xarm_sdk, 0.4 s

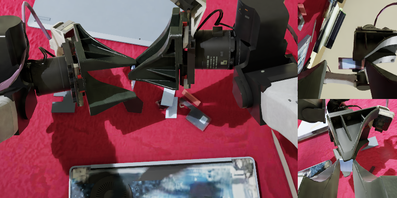R 415 45 148, 6 99 -9, 90 -9 -42, 20. L 410 61 122, 25 -95 -16, 44 -3 90, 65. Camera 158 12 702, 35 2 -94, 1 -100 -2
right.set_servo_cartesian([414.9, 44.5, 147.5, -101.4, -64.5, 7.1])
right.set_gripper_position(192)
left.set_servo_cartesian([410.2, 61.0, 122.2, 100.1, 24.5, 18.9])
left.set_gripper_position(639)

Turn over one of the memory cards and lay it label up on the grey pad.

right.set_servo_cartesian([418.4, 42.5, 153.5, -102.0, -65.9, 5.7])
right.set_gripper_position(68)
left.set_servo_cartesian([413.7, 61.0, 135.0, 99.3, 22.4, 18.6])
left.set_gripper_position(586)
